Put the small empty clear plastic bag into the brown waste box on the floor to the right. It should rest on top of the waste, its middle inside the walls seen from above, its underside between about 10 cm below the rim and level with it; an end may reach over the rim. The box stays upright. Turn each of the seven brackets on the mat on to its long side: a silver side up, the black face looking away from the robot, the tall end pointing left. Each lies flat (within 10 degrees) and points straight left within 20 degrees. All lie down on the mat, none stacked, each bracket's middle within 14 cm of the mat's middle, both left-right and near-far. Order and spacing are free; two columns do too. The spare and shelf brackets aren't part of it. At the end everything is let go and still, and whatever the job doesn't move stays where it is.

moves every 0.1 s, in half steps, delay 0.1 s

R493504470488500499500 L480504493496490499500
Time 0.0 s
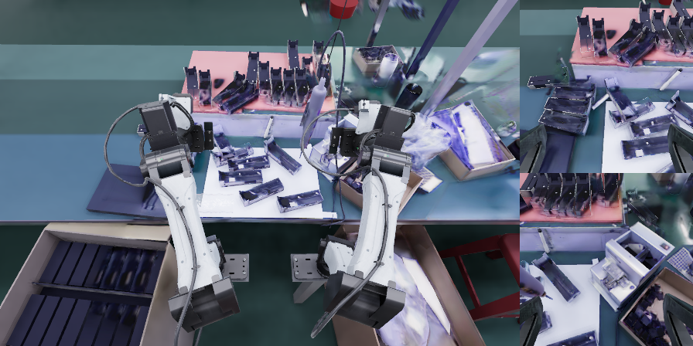C557 R563638371498558581600502501098 L456632371499552585600500501098

R486506442478500499500 L460508483492480497500
R481506416470500497500 L445510477490472497500
R469502404469494494500 L437508471488468496500
R461508398465490494500 L437506468486468495500
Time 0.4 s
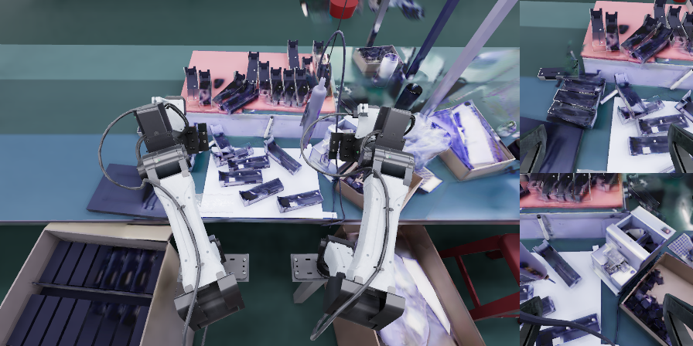C557 R561639363499566575600502500098 L449634368490556582599500512098

R461518406462490494500 L441502469489470494500
R451522411460484493500 L439506465488466493500
R443524415460480490500 L436510462486464492500
R456520432469484492500 L448506466489470494500
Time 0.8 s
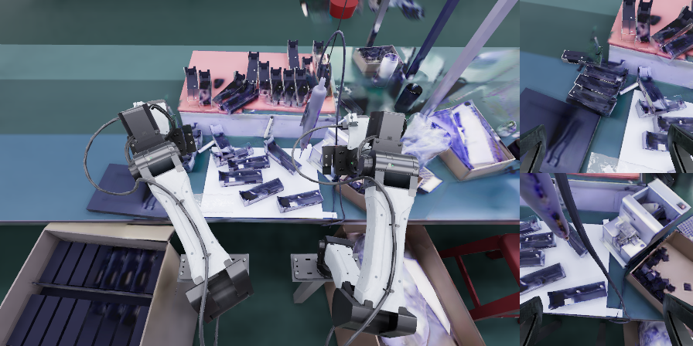C557 R551640351493577563599499513098 L438636364478562575596498529098

R456520442470484490500 L444506461489468494500
R454520451470484490500 L441510456488464493500
R462512464476486492500 L452506464489470494500
R461512476479486492500 L450510460489468494500
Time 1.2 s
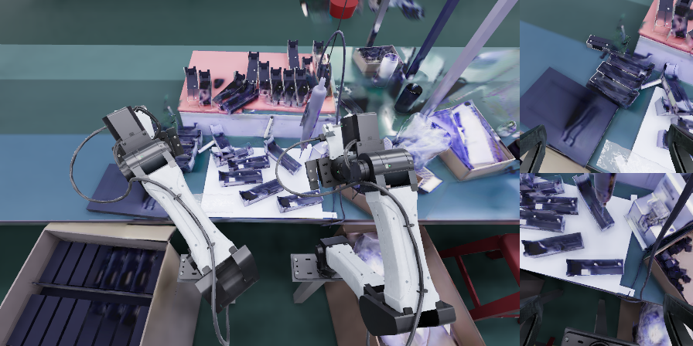C557 R541643343486585550595498531098 L428639358467567566589498546098

R457512481482484491500 L446514452489464492500
R460508483486484492500 L454508458492470494500
R457508488486482492500 L452510454490466493500
R452506491487478490500 L451514451490464493500
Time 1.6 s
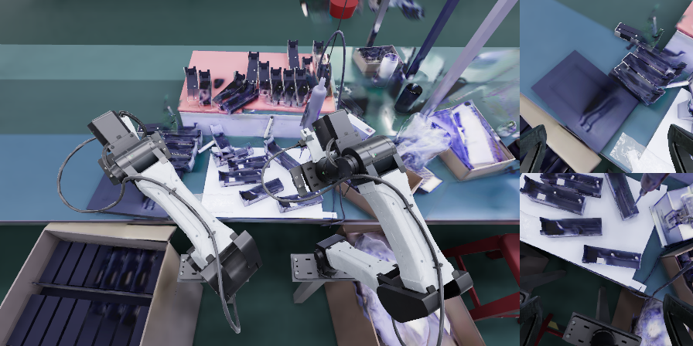C557 R533645342484590541591497541098 L421642352460572557581498559098

R458502493490480493500 L458508456492470494500
R451508496490478493500 L455514449492466494500
R446510495489474492500 L453516445493464492500
R452504494491476496500 L463512452495470494500
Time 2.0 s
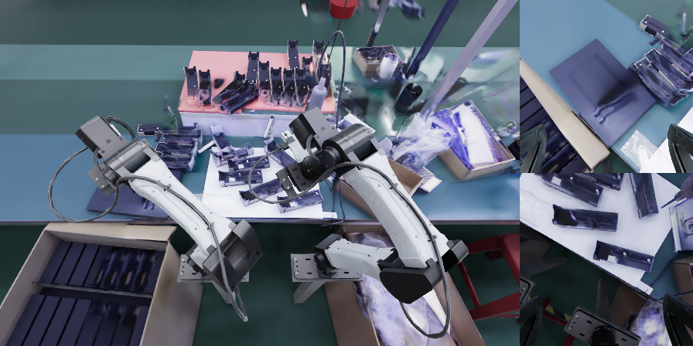C557 R523649341484594530582496557098 L412645344452575545567499574098

R444504498492474497500 L461520448493466492500
R436508499492470497500 L461526441492464491500
R440506497494470498500 L467524448492468491500
R433512503492468497500 L466532442491466488500
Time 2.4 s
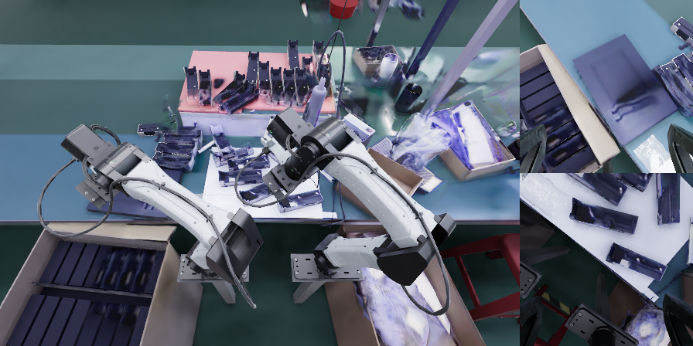C557 R515651341483596524574496567098 L406647337447577535555500583098

R429514502492464497500 L465538439492466487500
R433510500494466498500 L470534443493468490500
R428516503494464498500 L485526464494480491500
R425518504494464498500 L496514485496490495500
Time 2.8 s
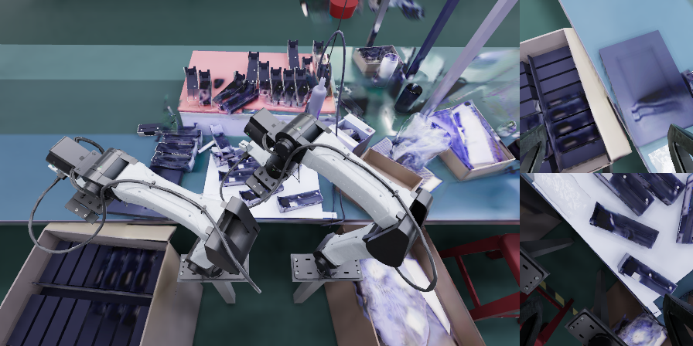C557 R505655342483597517563497577098 L401651329446581525542500591098

R428516503494464498500 L500510493498494496500
R422522504495464496500 L502508494
R422524504495462496500 L501508496
R421524506497462498500 L501508496
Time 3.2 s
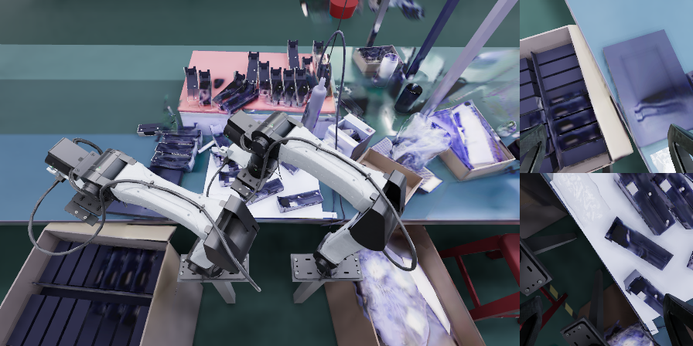C557 R494660344484598512549498587098 L401651329446581524541500591098

R420528507497462498500 L502508497
R420530507497462498500 L502506497
R417532508497462498500 L504504498
R416536509495462496500 L504504498
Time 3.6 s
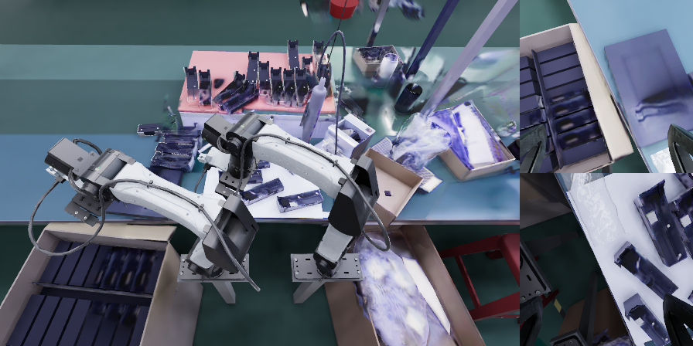C557 R481666346485599508533498594098 L401651329447581523540500592098

R417538508495462496500 L503504500
R417538508495460496500
R444524501495470496500
R448530499497474498500
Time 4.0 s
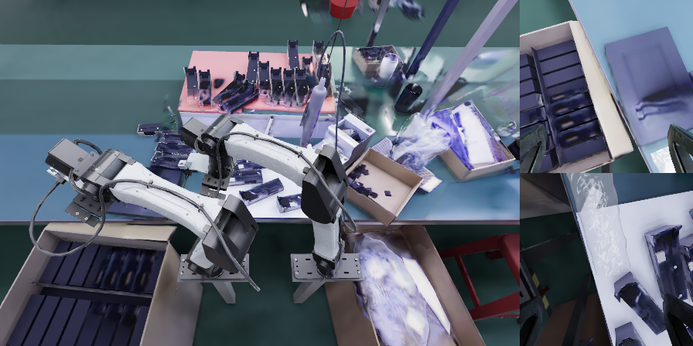C557 R469673349486599504517498598098 L401652328447582523540500592098

R447536498495474496500
R438546499495474496500
R448542499495478496500
R461540496495484496500
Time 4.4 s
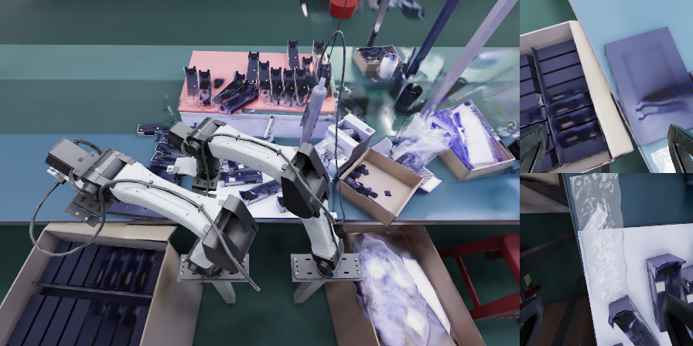C557 R461679351487599503507498600098 L401652328447582523540500592098

R469530494496488499500
R469528494496490499500
R473530492496490499500
R476528492494490498500
